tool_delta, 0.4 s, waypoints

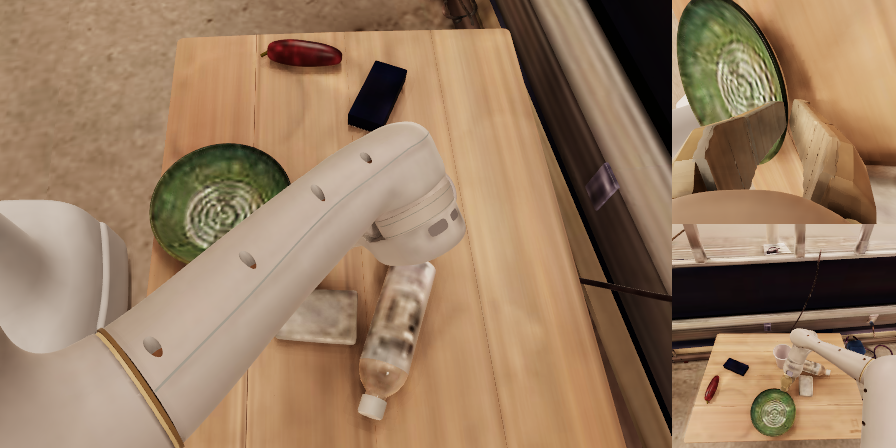R -68 632 315, -54 80 27, 72 60 -35, 32. Camera 685, 0 89 46, 100 0 0

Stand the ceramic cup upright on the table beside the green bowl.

R492521398475500500538
